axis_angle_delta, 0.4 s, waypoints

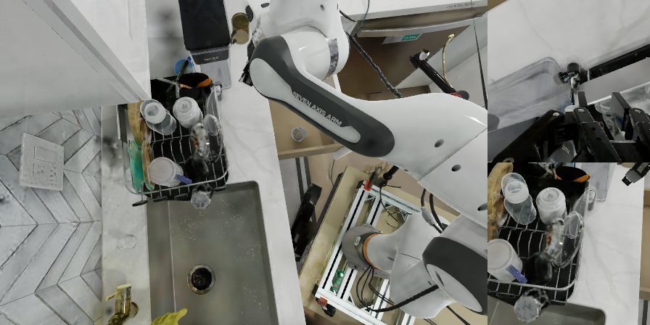R 634 -241 473, 34 5 -94, -15 99 -1, 31. Camera 459 101 1070, 10 -19 -98, -89 -47 0

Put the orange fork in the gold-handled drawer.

position: 8.0 3.5 -0.3; rotation: -0.91 -0.40 0.10 15.3; gripper: 3.0
